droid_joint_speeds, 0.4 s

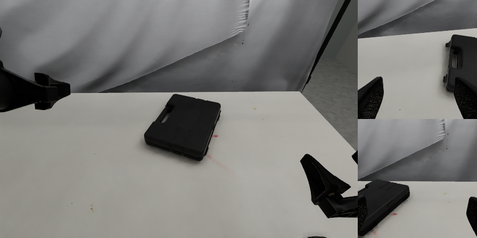R joints 14 2 0 3 6 0, 186 -278 229, 99 13 -3, 13 -99 -8, 100. L joints -12 54 -51 1 34 -1, 299 242 320, 86 -14 -50, -17 -99 -2, 72. Camera 14 -10 489, 74 1 -67, -1 -100 -2

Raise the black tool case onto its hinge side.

[0.00, 0.00, 0.00, 0.00, 0.00, 0.00, 0.00, -0.15, 1.20, -1.05, -0.04, 0.43, 0.03, 0.45]
